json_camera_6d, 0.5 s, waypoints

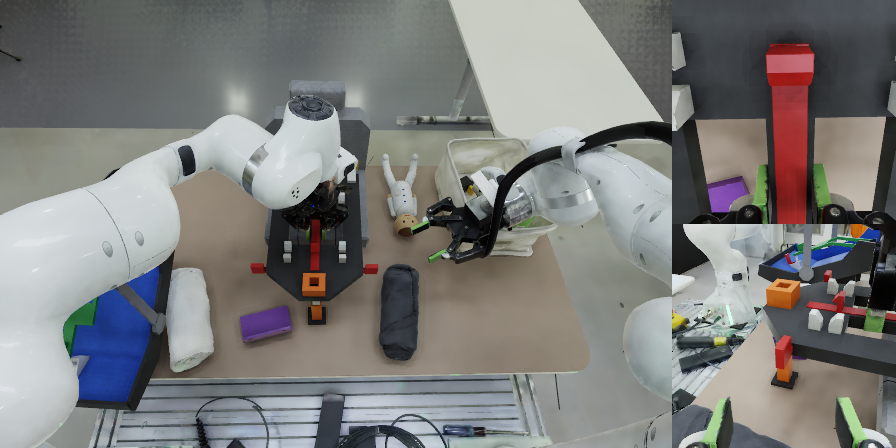R 179 41 818, -92 40 -2, -36 -79 51, 67. L -44 18 873, -2 55 83, 100 1 2, 27. Camera 897, 3 -55 -83
{"right": {"position": [0.179, 0.041, 0.818], "rotation": [-0.188, -0.471, -0.862, -0.357, -0.785, 0.506], "gripper": 0.067}, "left": {"position": [-0.044, 0.018, 0.873], "rotation": [-0.005, -0.833, 0.553, 1.000, 0.010, 0.023], "gripper": 0.027}}

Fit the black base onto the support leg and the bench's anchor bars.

{"right": {"position": [0.179, 0.041, 0.818], "rotation": [-0.187, -0.471, -0.862, -0.357, -0.785, 0.506], "gripper": 0.067}, "left": {"position": [-0.043, 0.051, 0.921], "rotation": [-0.005, -0.834, 0.552, 1.000, 0.010, 0.023], "gripper": 0.000}}
